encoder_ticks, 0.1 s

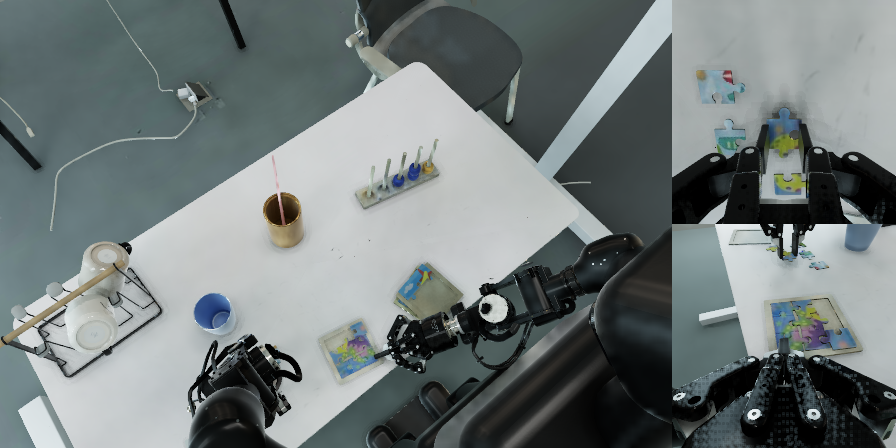R joints 21 -6 9 62 28 13 -3, 232 59 18, 30 82 -49, 94 -34 0, 0. L joints -79 21 49 -71 -60 16 21, 320 280 22, 0 0 -100, -100 3 0, 28. Camera 157 236 1108, 32 -24 -92, -60 -80 0
2287,1981,2145,2748,2368,2191,2010,0,1154,2291,2600,1241,1367,2231,2284,28

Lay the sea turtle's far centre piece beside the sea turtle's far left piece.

2287,1981,2145,2748,2368,2191,2010,0,1166,2294,2600,1260,1366,2222,2290,25
